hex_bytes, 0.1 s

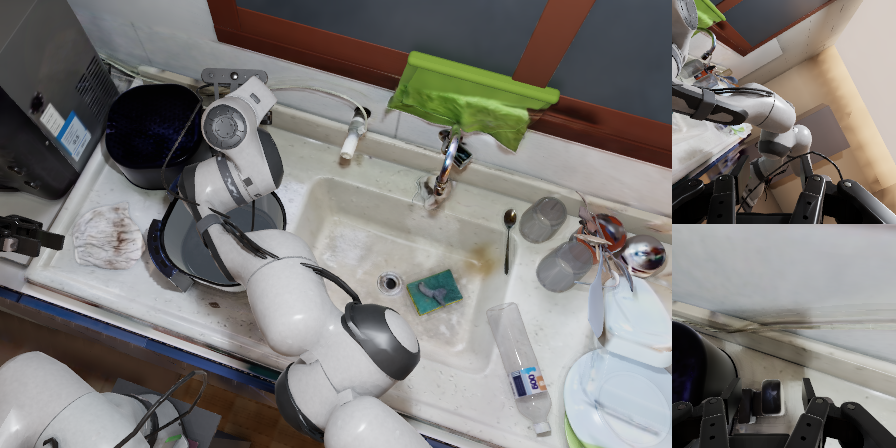R -208 1048 678, -9 80 59, 99 10 2, 60. L -395 720 260, 97 5 -23, -7 -87 -48, 51. Camera 1193, 0 93 37, 100 0 0

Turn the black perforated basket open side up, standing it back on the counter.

7B37FE85D8008008005238008008008008008006DD
